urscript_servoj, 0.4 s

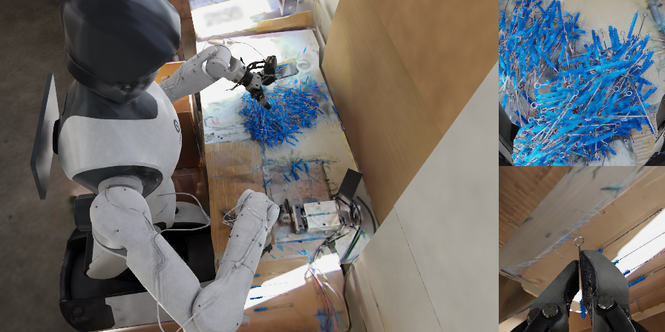R joints -8 -38 -10 -115 -21 19 81, 321 -214 73, 2 -10 -99, 75 -66 8, 1. L joints 88 -75 -111 -118 58 -24 -65, 455 341 186, 78 -21 -59, -27 -96 -1, 120. Camera 239 -619 1202, 7 54 -84, 99 -13 0
servoj([-0.1367, -0.6564, -0.1671, -2.0027, -0.3588, 0.3379, 1.4074]) # right
rq_move(252) # right
servoj([1.5419, -1.3094, -1.9288, -2.0619, 1.0141, -0.4274, -1.1283]) # left
rq_move(0) # left

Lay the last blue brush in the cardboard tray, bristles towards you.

servoj([-0.1252, -0.4624, -0.1580, -1.9113, -0.3502, 0.5879, 1.4310]) # right
rq_move(255) # right
